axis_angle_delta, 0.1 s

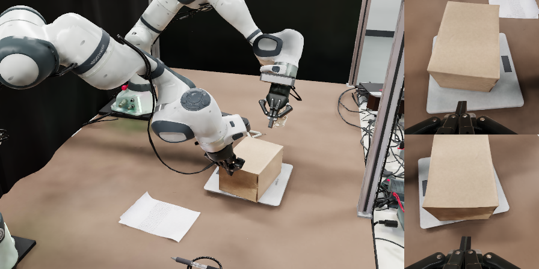R 564 -124 166, 16 50 -85, 95 -31 0, 1. L 639 219 168, -12 -53 -84, -99 16 3, 1. Camera 779 -1181 852, -24 85 -46, 96 28 0

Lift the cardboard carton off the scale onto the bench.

right position: 0.1 1.2 -0.1; rotation: 0.80 -0.18 0.57 3.4; gripper: 0.1
left position: 0.7 -0.8 -0.1; rotation: -0.44 -0.18 -0.88 4.5; gripper: 0.1
